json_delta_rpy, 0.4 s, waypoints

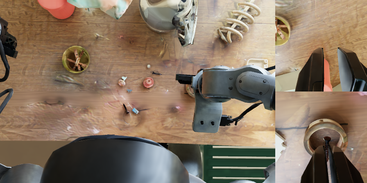R 182 -132 41, 0 0 -100, 4 100 0, 2. L 244 250 142, -1 0 -100, 31 95 0, 14. Camera 141 -4 705, 4 1 -100, 5 -100 -1

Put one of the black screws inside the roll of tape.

{"right": {"position": {"x": 0.2, "y": 0.6, "z": -5.3}, "rotation": {"roll": -0.1, "pitch": 0.0, "yaw": 0.3}, "grip": 0.00}, "left": {"position": {"x": -0.2, "y": 0.1, "z": 0.0}, "rotation": {"roll": 0.1, "pitch": 0.0, "yaw": 0.1}}}
